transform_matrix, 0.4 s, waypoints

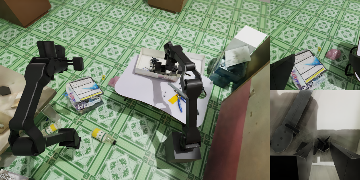R 470 -251 22, 10 -6 -99, -21 -98 3, 26. L 350 311 277, 77 1 -64, 1 -100 0, 86. Camera -145 -40 837, 51 2 -86, 2 -100 -1
right matrix: 0.973 -0.207 0.102 0.470 -0.202 -0.978 -0.056 -0.251 0.111 0.034 -0.993 0.022; gripper: 0.026
left matrix: 0.641 0.005 0.767 0.350 0.001 -1.000 0.006 0.311 0.768 -0.003 -0.641 0.277; gripper: 0.086

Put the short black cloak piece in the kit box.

right matrix: 0.985 0.147 0.094 0.462 0.149 -0.989 -0.012 -0.267 0.092 0.026 -0.995 0.080; gripper: 0.027
left matrix: 0.641 0.005 0.767 0.350 0.000 -1.000 0.006 0.311 0.767 -0.003 -0.641 0.277
